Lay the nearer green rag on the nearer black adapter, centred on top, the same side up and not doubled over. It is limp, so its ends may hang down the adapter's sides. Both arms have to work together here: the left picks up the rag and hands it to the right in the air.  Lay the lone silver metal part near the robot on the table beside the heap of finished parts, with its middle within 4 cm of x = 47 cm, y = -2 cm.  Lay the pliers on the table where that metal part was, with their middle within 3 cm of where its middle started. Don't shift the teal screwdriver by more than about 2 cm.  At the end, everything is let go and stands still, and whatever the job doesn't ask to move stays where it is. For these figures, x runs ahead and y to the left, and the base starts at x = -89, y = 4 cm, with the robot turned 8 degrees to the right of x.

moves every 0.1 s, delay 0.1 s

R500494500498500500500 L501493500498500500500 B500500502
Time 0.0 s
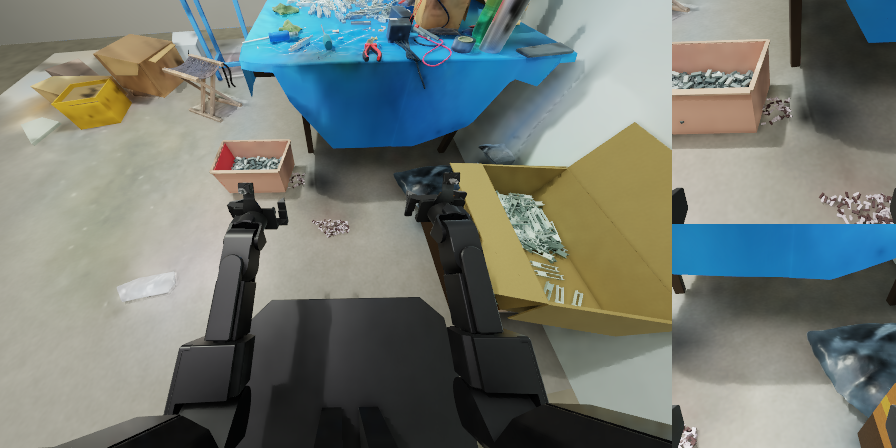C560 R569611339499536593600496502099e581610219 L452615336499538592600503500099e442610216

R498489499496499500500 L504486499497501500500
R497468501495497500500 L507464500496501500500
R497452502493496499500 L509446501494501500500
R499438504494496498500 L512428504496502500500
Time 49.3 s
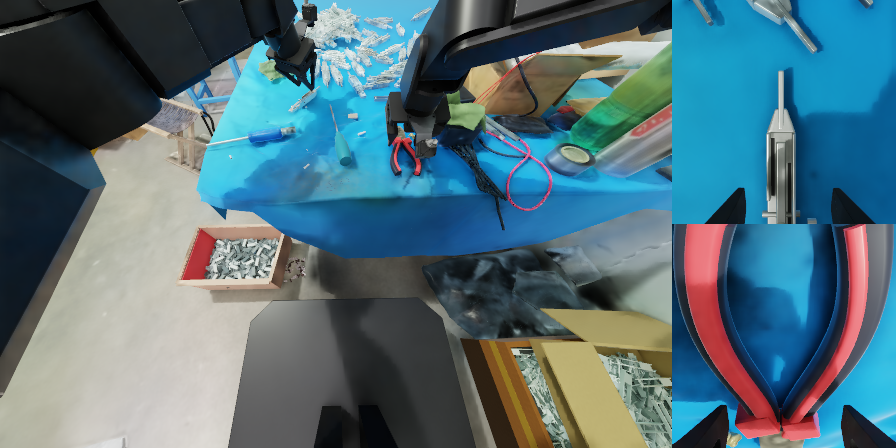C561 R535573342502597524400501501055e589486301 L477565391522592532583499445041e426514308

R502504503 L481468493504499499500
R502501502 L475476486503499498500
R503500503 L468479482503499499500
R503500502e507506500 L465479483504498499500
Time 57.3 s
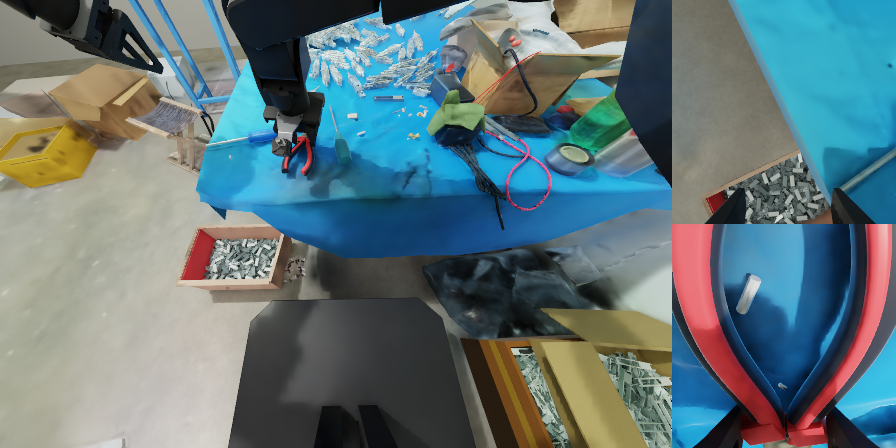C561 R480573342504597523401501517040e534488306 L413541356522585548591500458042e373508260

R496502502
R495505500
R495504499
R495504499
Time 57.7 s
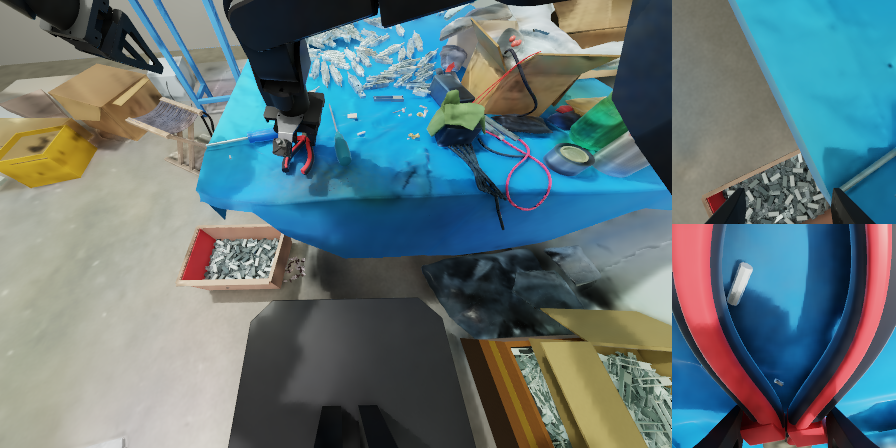C561 R480574343504597524401500517040e534488307 L413541356522585548591500458042e373508260

R496501500
R497501499
R497500499
R497499499
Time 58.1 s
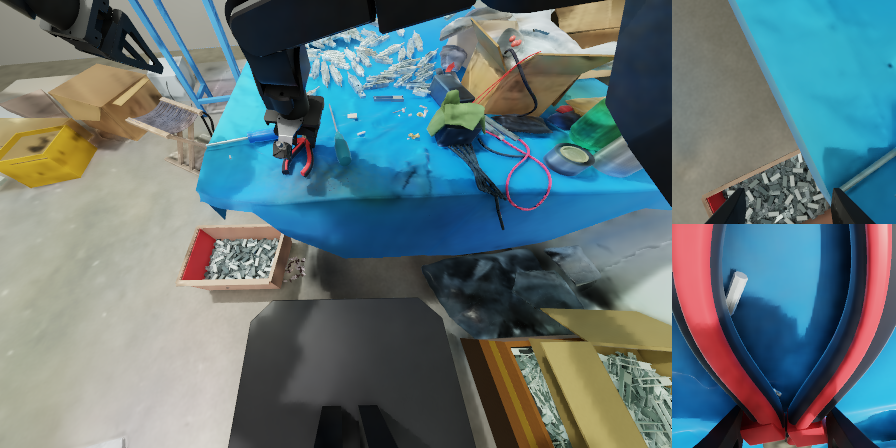C561 R480574343504597524401500517040e533489307 L413541356522585548591500458042e373508260

R497499499
R497499499
R497499499
R497499500
R498499500
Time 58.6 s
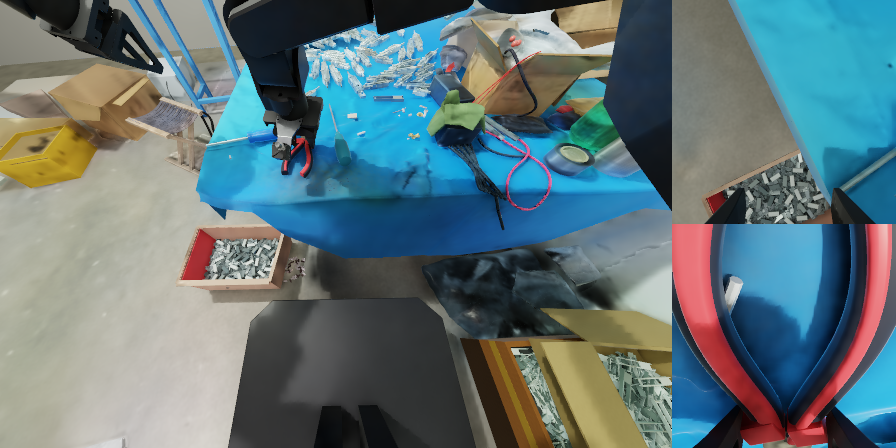C561 R479574343504597524401500517040e533489307 L413541356522585548591500458042e373508260

hold
hold
hold
R500499499500500500517
R500499500500500500517
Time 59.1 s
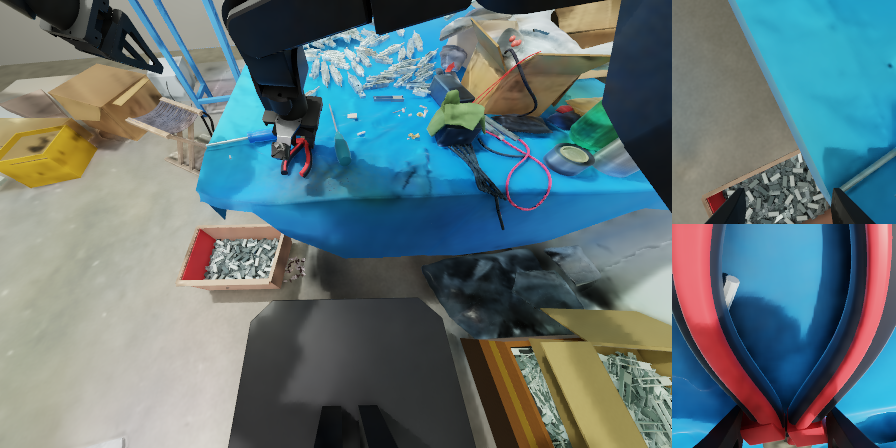C561 R479574343505597524402500517040e532489307 L413541356522585548591500458042e373508260

R500499499500500500516
R501500500500500500505
hold
hold
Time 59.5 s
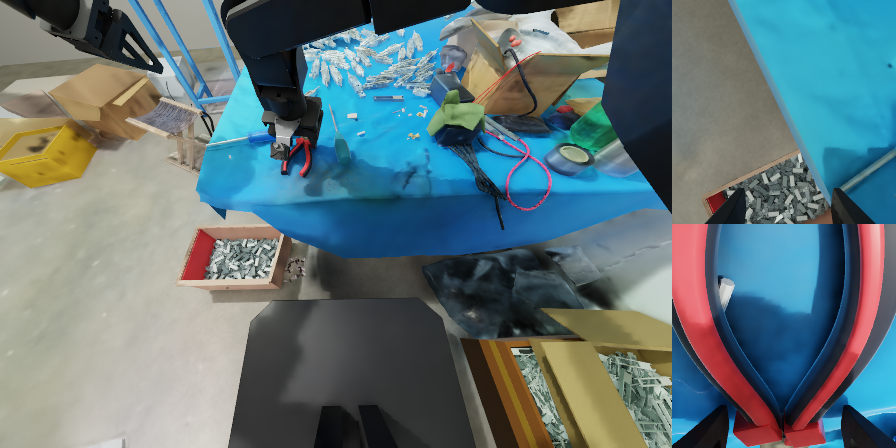C561 R479574343504597525401500517055e532489307 L413541356522585548591500458042e373508260

hold
R501494500
R501494501e503499501 Le500500499
R501490501
R499491501e504499501 Le500500499
R500480501
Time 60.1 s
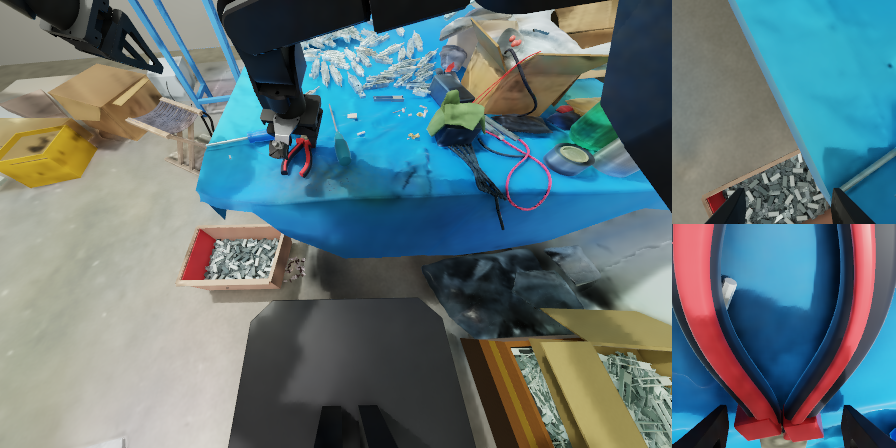C561 R479573343505597524401501517055e533489306 L413541356522585548591500458042e373508260

R500482502e505493499 Le500500499
R501486505e507498501 Le500500499
R502481502
R509470499
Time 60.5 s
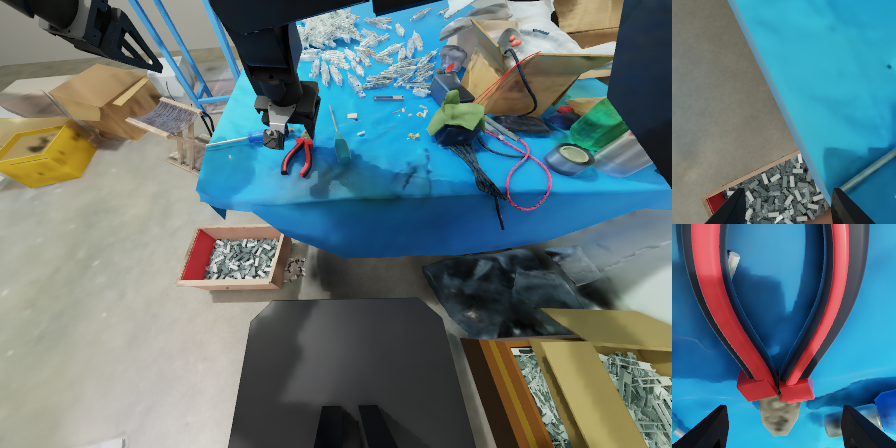C561 R478568342504597523401500517055e534485305 L413541356522585548591500458042e373508260

R515458500
R524453499e521455483
R531458495e526455480
R538463495503500497500
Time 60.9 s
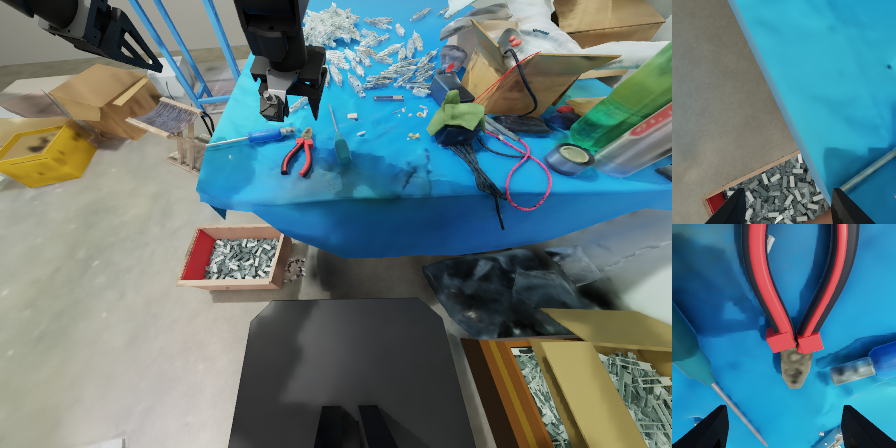C561 R485552341503597524401499517055e541475301 L413541356522585548591500458042e373508260

R536468493
R525479492
R516485494e509477484
R508493496e501483487
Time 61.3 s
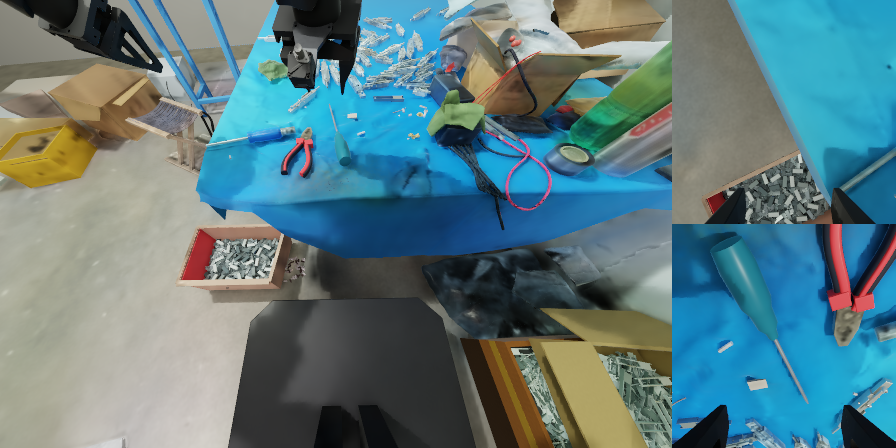C561 R494543338502597524401498517055e548465296 L413541356522585548591500458042e373508260

R509494501
R503499500
R503501500
R503501500
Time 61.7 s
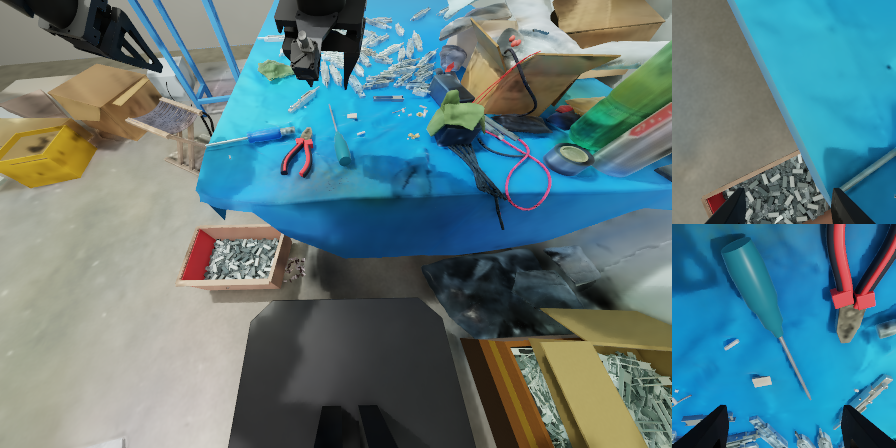C561 R495542338504597525402500517055e548462294 L413541356522585548591500458042e373508260

R502501499
hold
hold
hold
hold
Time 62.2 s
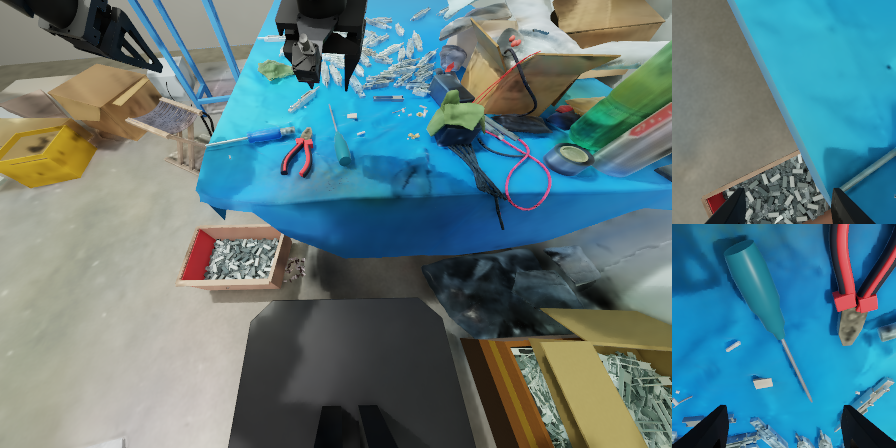C561 R496542338504597525401500517055e548462294 L413541356522585548591500458042e373508260

hold
hold
hold
hold
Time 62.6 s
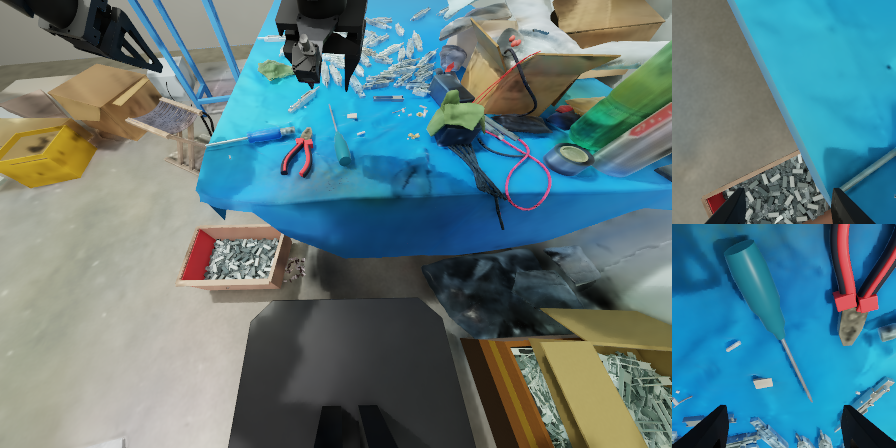C561 R496542338504597525401500517055e548462294 L413541356522585548591500458042e373508260

hold
hold
hold
hold
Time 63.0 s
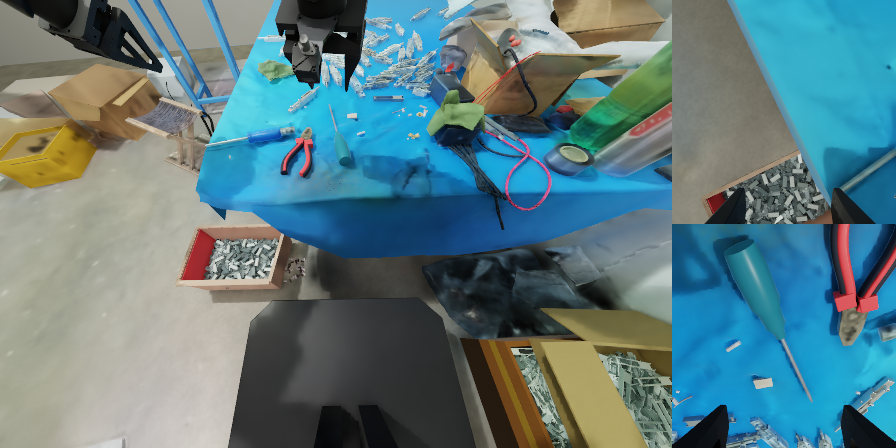C561 R496542338504597525401500517055e548462294 L413541356522585548591500458042e373508260

hold
hold
hold
hold
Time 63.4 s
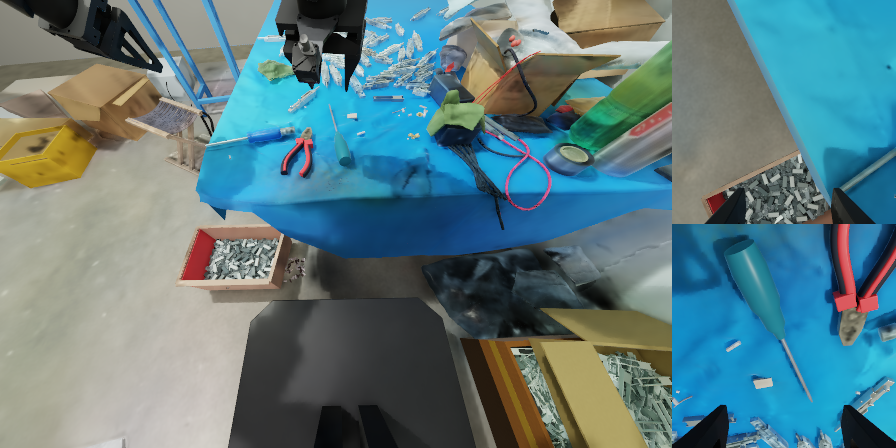C561 R496542338504597525401500517055e548462294 L413541356522585548591500458042e373508260

done
